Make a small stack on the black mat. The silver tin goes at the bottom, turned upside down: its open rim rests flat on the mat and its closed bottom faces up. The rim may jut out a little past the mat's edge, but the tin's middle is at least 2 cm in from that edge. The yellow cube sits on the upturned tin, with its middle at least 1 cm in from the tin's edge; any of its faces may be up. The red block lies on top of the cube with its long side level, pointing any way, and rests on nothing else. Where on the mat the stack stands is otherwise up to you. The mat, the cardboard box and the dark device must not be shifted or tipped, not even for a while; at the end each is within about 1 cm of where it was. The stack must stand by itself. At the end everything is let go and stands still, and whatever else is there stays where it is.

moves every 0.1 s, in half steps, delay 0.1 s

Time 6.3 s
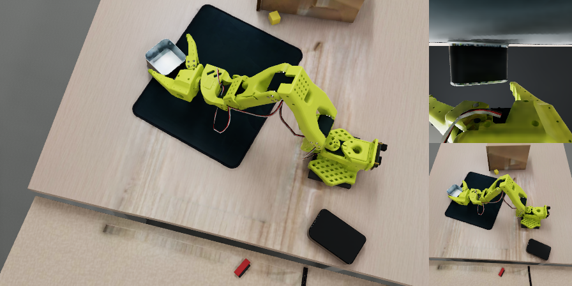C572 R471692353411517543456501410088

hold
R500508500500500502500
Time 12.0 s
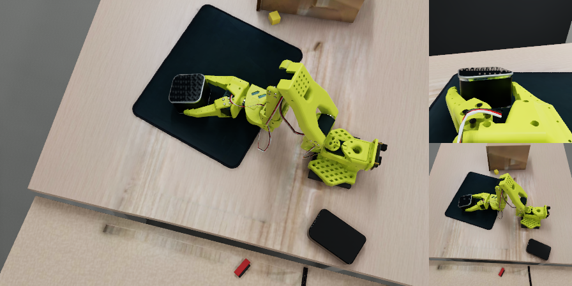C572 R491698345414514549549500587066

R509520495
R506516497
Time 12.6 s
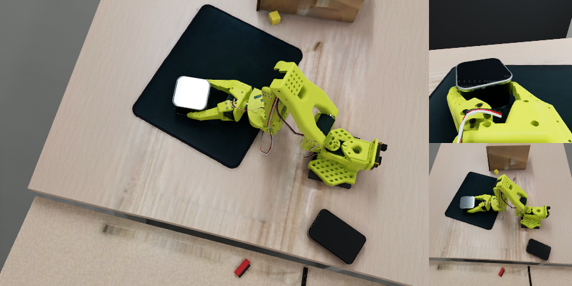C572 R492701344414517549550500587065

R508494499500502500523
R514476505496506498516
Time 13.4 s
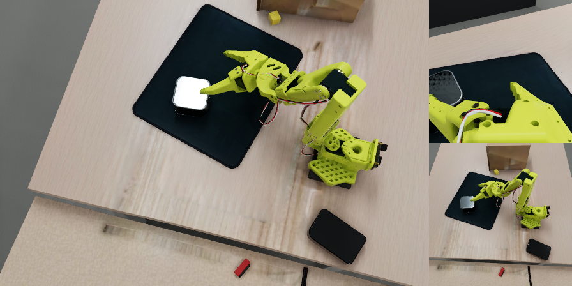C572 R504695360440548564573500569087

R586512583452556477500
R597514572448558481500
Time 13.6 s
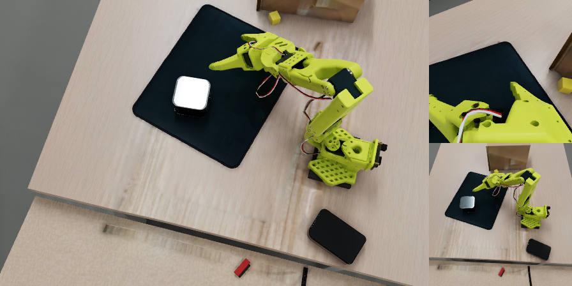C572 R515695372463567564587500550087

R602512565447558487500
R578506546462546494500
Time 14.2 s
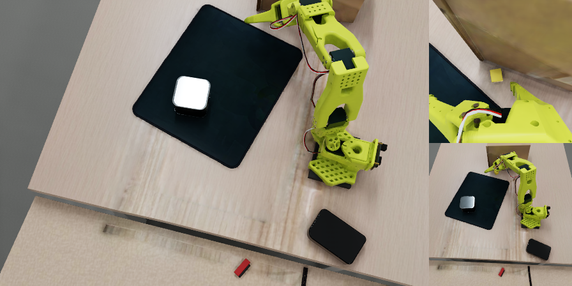C572 R533697383489587549598501520087

R498502498498508504500
R498504496496508504500
R498502496498506504500
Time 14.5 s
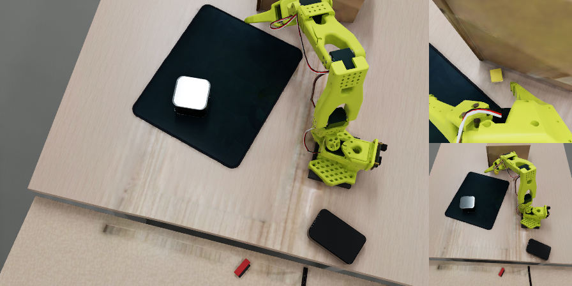C572 R533697383489587549598502519087

hold
hold
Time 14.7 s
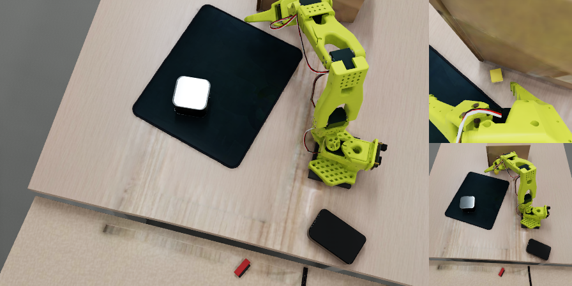C572 R533697383489587548598503517087

R497506508500502502460
R495510514502500502460
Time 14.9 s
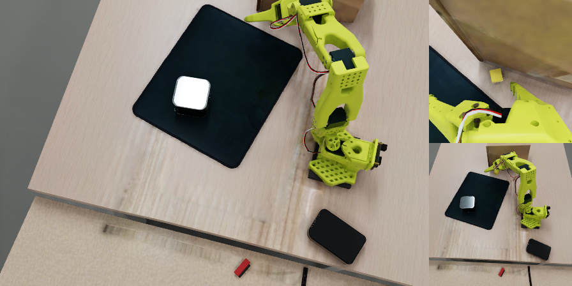C572 R533698383489587548599503516076

R488520519502498500461
R484526522502496500480
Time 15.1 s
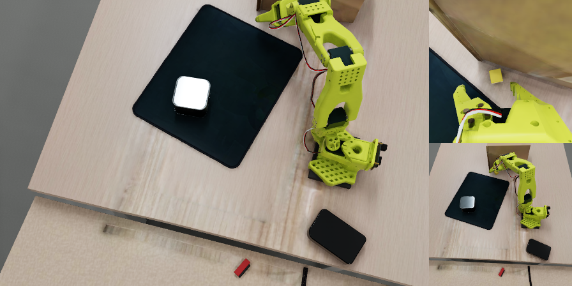C572 R533699384490588547599503516051

R488524519502498500491
R490520517
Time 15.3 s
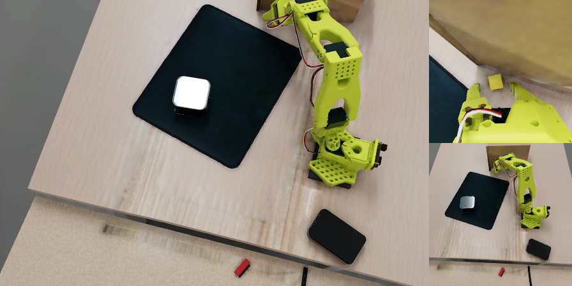C572 R533702386490588547599503516038

R491512511
R493506507
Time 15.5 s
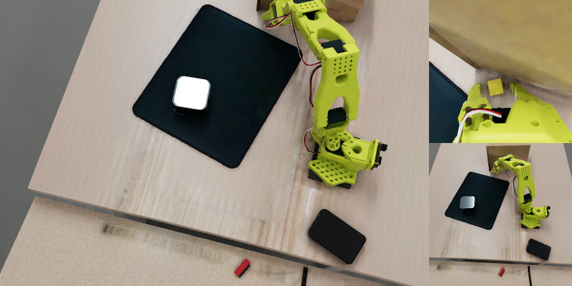C572 R532705387490588547599503516037

R494502503
R496500502
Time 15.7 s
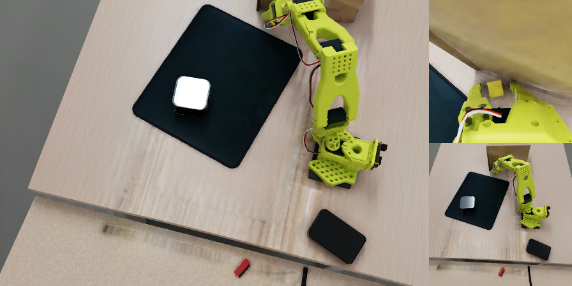C572 R532705388490588547599503516037

R496498502
R494498501
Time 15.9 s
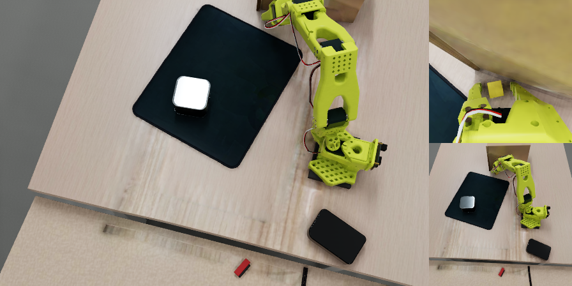C572 R532705388490588547599503516037

R494498501
R496498502
R496500502
hold
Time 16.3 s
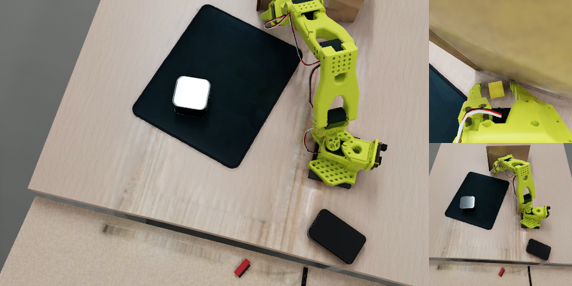C572 R532705388489587548599503517037

hold
hold
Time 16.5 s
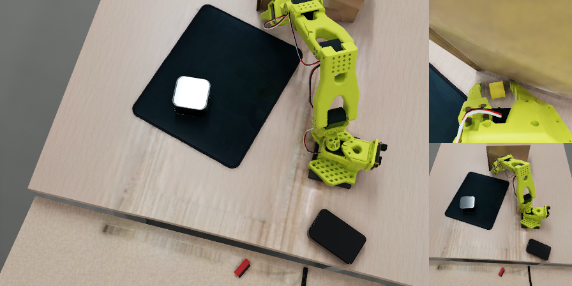C572 R532705388489587548599503517037

hold
R500500500500500500472
R500500500500500500472
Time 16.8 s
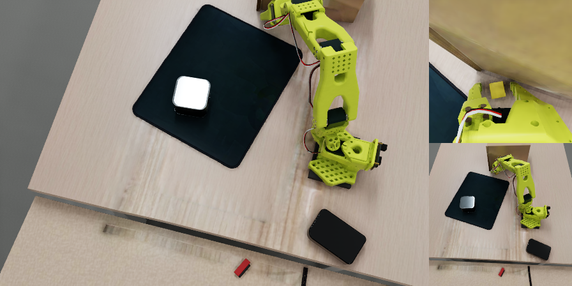C572 R532705388489587548599503517032

R500500500500500500482
R500500500500500500493
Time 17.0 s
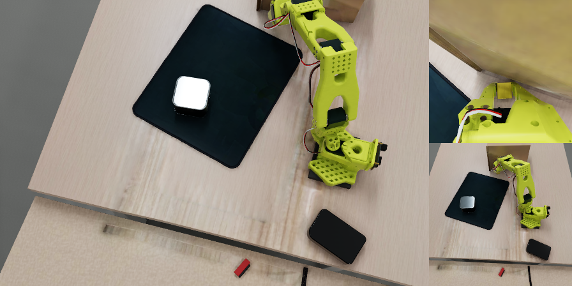C572 R532705388489587548599503517016

R500500500500500500493
R500500500500500500493
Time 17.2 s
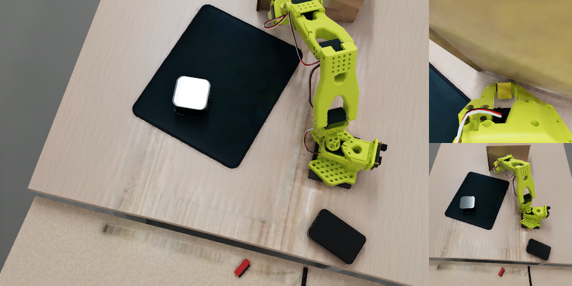C572 R532705388489587548599503517016

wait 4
R503490490
R504480480498500500490
R483472466496488498490
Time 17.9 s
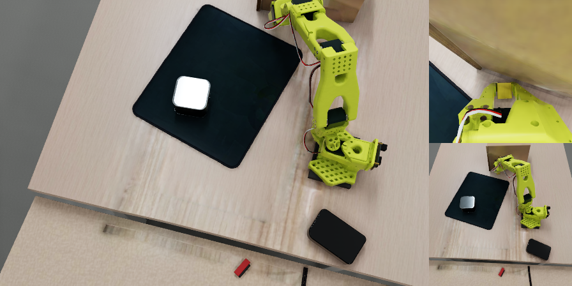C572 R532704387489587548599503517016

R460466458498476498490
R433474447498464496490
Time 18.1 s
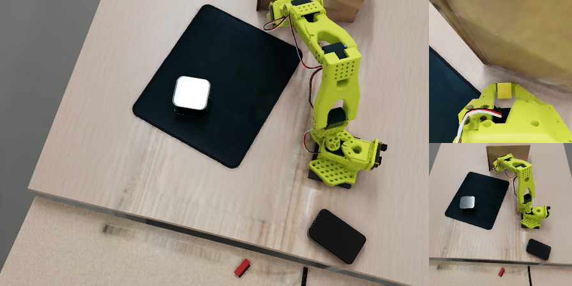C572 R529701384487587547598503522016

R416480439498454496490
R417482431500450496490
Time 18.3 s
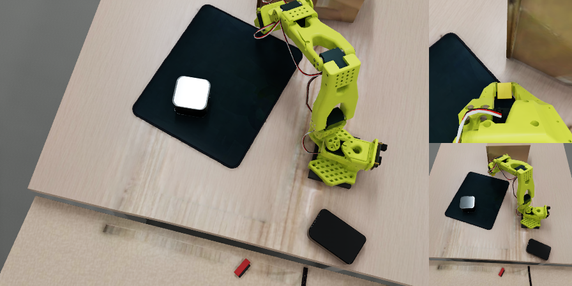C572 R521698378481587545594503534016

R423480428500452496490
R430482422501450494490
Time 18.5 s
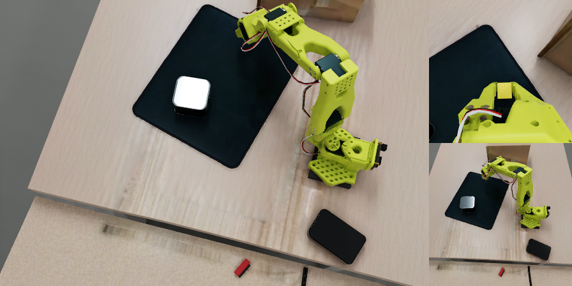C572 R511696371474587541587503548016

R436480419503450494490
R446480414503448494490
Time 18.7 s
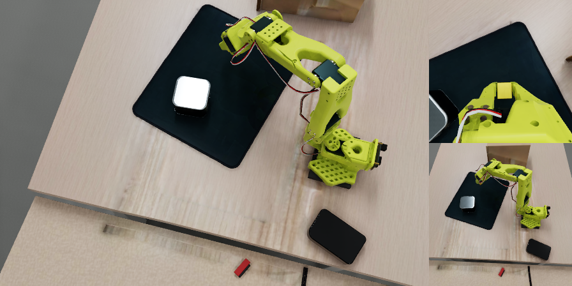C572 R503694363468587536579503562016

R453480411503448494490
R461484410503450494490
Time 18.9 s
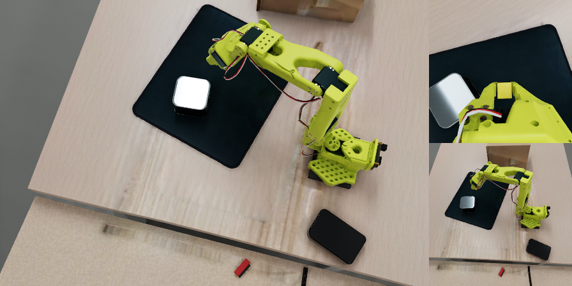C572 R497692354463588531567503574016

R469488412504450496490
R480498440504462498490
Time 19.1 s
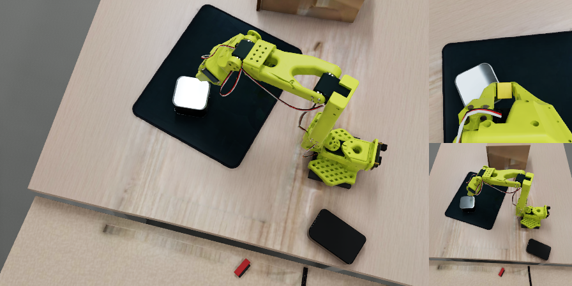C572 R492690345458588525555503584016

R492504465504476498490
R499504486504486498490
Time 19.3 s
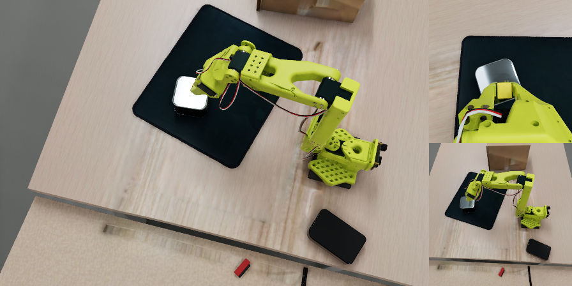C572 R491690339457588521547502588016

R500500496504490498490
R500500500504492498490
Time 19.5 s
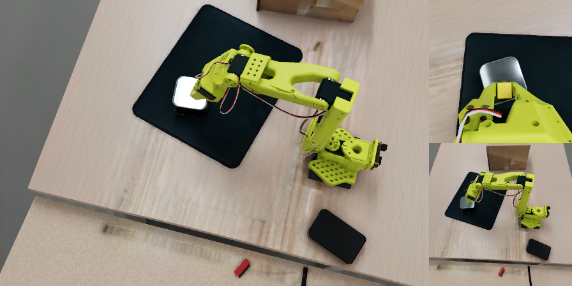C572 R490691338457588520545502589016

R500498500504492498490
R500506500504490496490
R502514500505490494490
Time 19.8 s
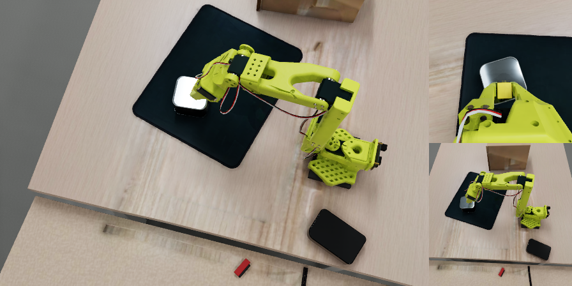C572 R490691338457588520544502590016

R498516500502494498490
R498520502
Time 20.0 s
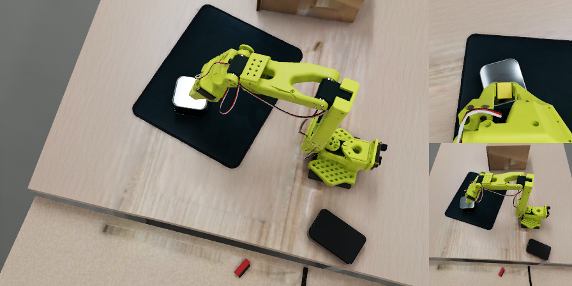C572 R490691338455587520543501590016

R500514500502494496490
R502510498502494496490
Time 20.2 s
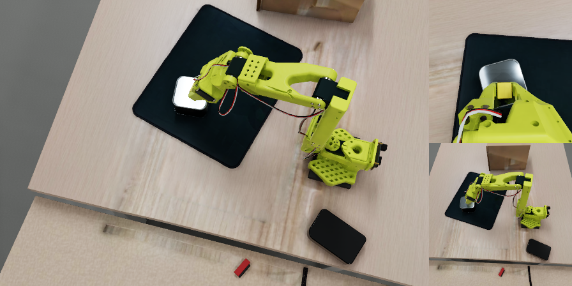C572 R489693338456587520543501590016

R502506498
R502504498
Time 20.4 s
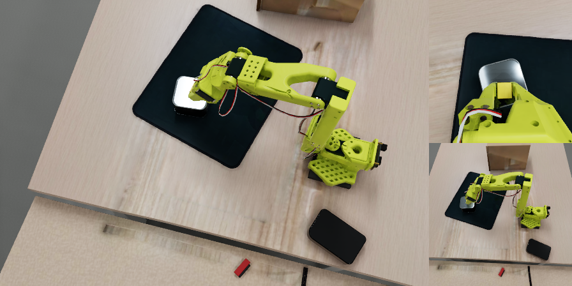C572 R489693338456587520542501591016

hold
hold
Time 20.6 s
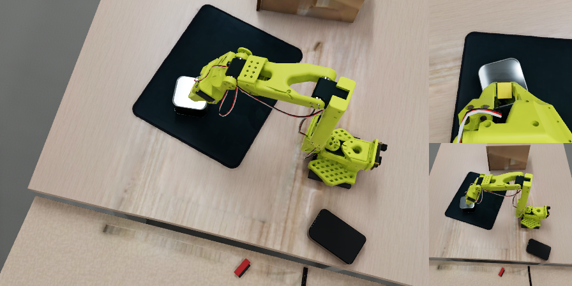C572 R489693338456587520542501591016

R502502500502496498515
R502502500500498498515
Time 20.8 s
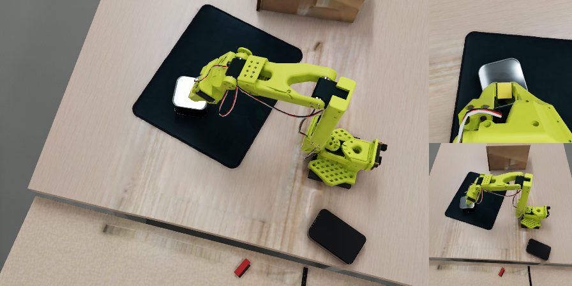C572 R490693338456587520541500591017

R503490508502502500512
R504476517502506502500
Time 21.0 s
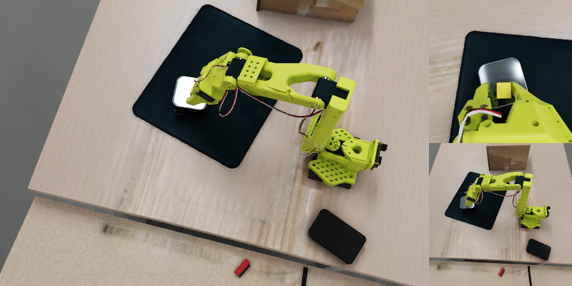C572 R490694338456587520541500591028

R504460500500502500500
R502450480498496500500
